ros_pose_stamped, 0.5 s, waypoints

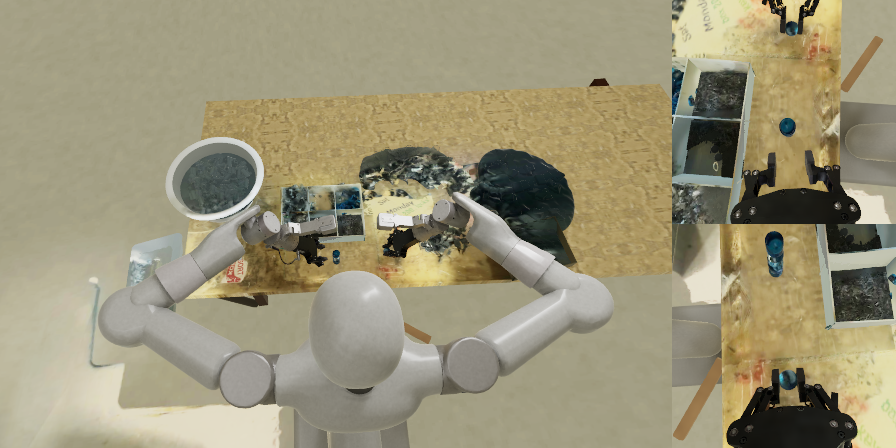R 379 -131 61, 0 56 -83, 100 -1 0, 19. L 367 74 91, 8 -56 -82, -99 -14 0, 33. Camera -95 45 1158, 46 -2 -89, -5 -100 -1
right_pose: {position: {x: 0.3787, y: -0.1309, z: 0.0607}, orientation: {x: -0.679, y: -0.672, z: -0.209, w: 0.208}}
right_gripper: {position: 0.0186}
left_pose: {position: {x: 0.3669, y: 0.0737, z: 0.0911}, orientation: {x: 0.719, y: -0.628, z: 0.224, w: 0.196}}
left_gripper: {position: 0.0328}

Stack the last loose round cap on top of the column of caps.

right_pose: {position: {x: 0.3751, y: -0.1056, z: 0.0757}, orientation: {x: -0.679, y: -0.672, z: -0.211, w: 0.206}}
right_gripper: {position: 0.0101}
left_pose: {position: {x: 0.3658, y: 0.0898, z: 0.0891}, orientation: {x: 0.721, y: -0.626, z: 0.224, w: 0.196}}
left_gripper: {position: 0.0332}
